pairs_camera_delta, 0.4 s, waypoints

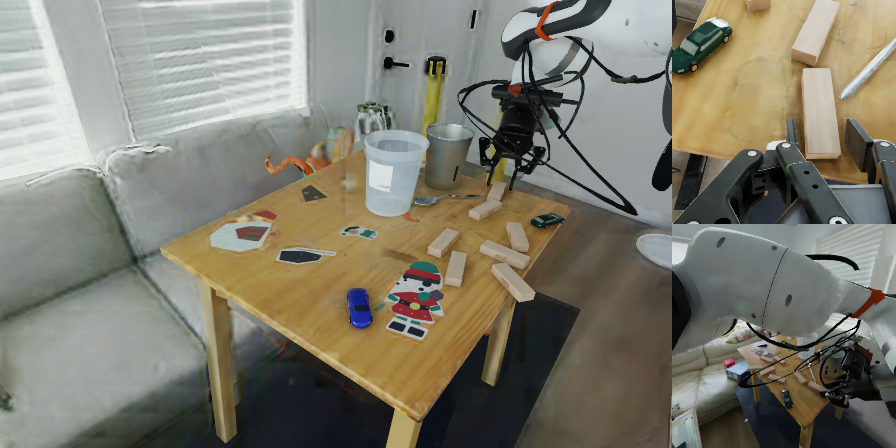R 352 -90 921, -35 91 -21, -89 -24 40, 42. Camera 420, 0 -85 -52

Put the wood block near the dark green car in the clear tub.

position x=+0 y=+2 z=+1 rotation rx=-0.4 ry=-0.2 rz=+0.0 grip=-40
